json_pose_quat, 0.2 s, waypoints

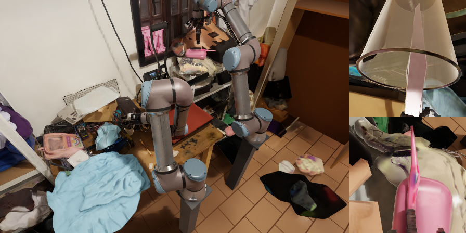R 647 -338 474, -1 -9 -100, -67 74 -6, 42. L 606 394 142, 75 58 -31, -64 75 -15, 44. Camera -302 691 1018, 56 -47 -69, -64 -76 0
{"right": {"position": [0.647, -0.338, 0.474], "rotation": [0.023, 0.356, -0.933, 0.040], "gripper": 0.042}, "left": {"position": [0.606, 0.394, 0.142], "rotation": [0.568, -0.319, 0.744, 0.146], "gripper": 0.044}}

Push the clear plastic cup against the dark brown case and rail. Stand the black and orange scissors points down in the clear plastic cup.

{"right": {"position": [0.653, -0.338, 0.470], "rotation": [0.045, 0.353, -0.933, 0.048]}, "left": {"position": [0.604, 0.397, 0.127], "rotation": [0.554, -0.343, 0.746, 0.136], "gripper": 0.016}}
